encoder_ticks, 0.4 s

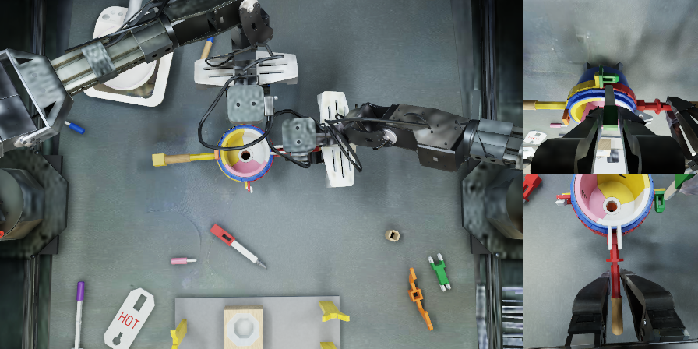R joints -21 3 35 29 26 -47, 96 -70 64, -4 51 -86, 100 7 0, 11. L joints 31 32 -23 -26 93 116, 154 24 118, -49 -2 -87, 7 -100 -2, 12. Camera 0 7 849, 7 0 -100, 0 -100 0
1812,2076,2443,2376,2343,1514,11,2399,2415,1785,1754,3111,3371,12

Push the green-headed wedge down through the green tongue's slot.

1812,2076,2443,2376,2343,1514,0,2397,2418,1788,1755,3107,3375,1
